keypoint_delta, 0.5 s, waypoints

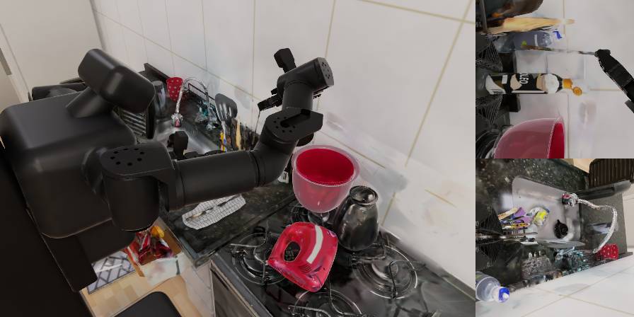R 79 570 1023, -50 65 57, 79 8 60, 2. L -26 706 908, 87 16 46, 47 0 -89, 30. Camera 890, 0 61 79, 100 1 0

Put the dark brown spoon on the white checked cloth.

R518510479494498492487501486 L500500500502500496498500504
